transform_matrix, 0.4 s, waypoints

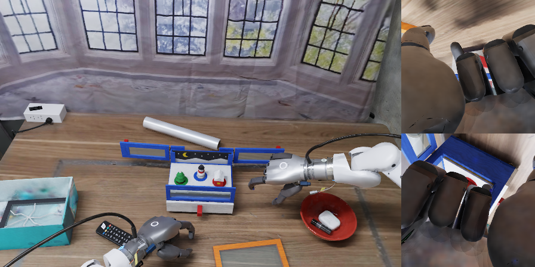R 562 -183 111, 24 17 -96, -48 -83 -27, 62, tips -57 -125 238, -53 -201 238, -17 -140 136, 2 -141 135, 18 -144 125. L 437 36 37, 10 -51 -86, 99 -7 15, 27, tips -59 146 227, -58 181 226, -28 144 137, -6 148 132, 11 151 128. Camera -40 31 918, 72 -2 -69, 0 -100 3
right matrix: 0.843 -0.483 0.237 0.562 -0.525 -0.834 0.167 -0.183 0.117 -0.266 -0.957 0.111; gripper: 0.062; thumb: -0.057 -0.125 0.238; index: -0.053 -0.201 0.238; middle: -0.017 -0.140 0.136; ring: 0.002 -0.141 0.135; little: 0.018 -0.144 0.125
left matrix: 0.134 0.986 0.101 0.437 0.860 -0.065 -0.506 0.036 -0.492 0.155 -0.857 0.037; gripper: 0.027; thumb: -0.059 0.146 0.227; index: -0.058 0.181 0.226; middle: -0.028 0.144 0.137; ring: -0.006 0.148 0.132; little: 0.011 0.151 0.128

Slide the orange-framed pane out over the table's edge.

right matrix: 0.945 -0.219 0.243 0.537 -0.251 -0.962 0.108 -0.161 0.210 -0.163 -0.964 0.091; gripper: 0.091; thumb: -0.063 -0.111 0.235; index: -0.060 -0.218 0.235
left matrix: -0.057 0.998 -0.033 0.387 0.744 0.020 -0.668 0.030 -0.666 -0.062 -0.743 0.036; gripper: 0.029; little: 0.011 0.152 0.128
